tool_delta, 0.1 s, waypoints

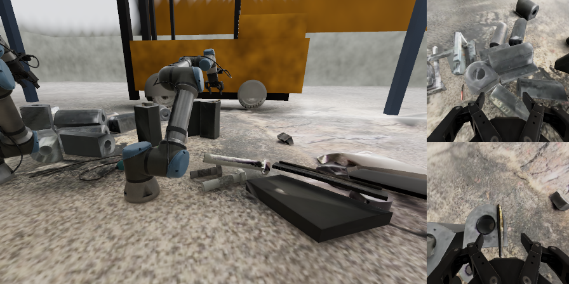R 20 158 1558, 18 93 32, 86 0 -51, 87. L -1090 93 1233, 5 87 48, 99 1 -13, 88. Camera 509, 0 33 94, 100 -1 0

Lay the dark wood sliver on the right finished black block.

R500500492500501499501
